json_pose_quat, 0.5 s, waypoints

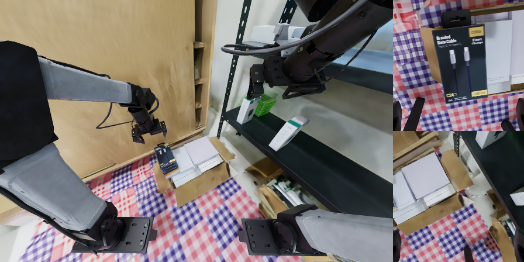R 275 -191 715, 49 1 -87, 3 -100 0, 98. L 341 213 454, 10 -2 -99, 37 -93 5, 98. Camera -6 0 863, 69 1 -72, 1 -100 0
{"right": {"position": [0.275, -0.191, 0.715], "rotation": [0.003, -0.967, -0.012, -0.255], "gripper": 0.098}, "left": {"position": [0.341, 0.213, 0.454], "rotation": [0.017, 0.980, 0.190, 0.050], "gripper": 0.098}}

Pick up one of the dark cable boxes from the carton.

{"left": {"position": [0.325, 0.188, 0.345], "rotation": [-0.003, 0.971, 0.238, -0.011]}}
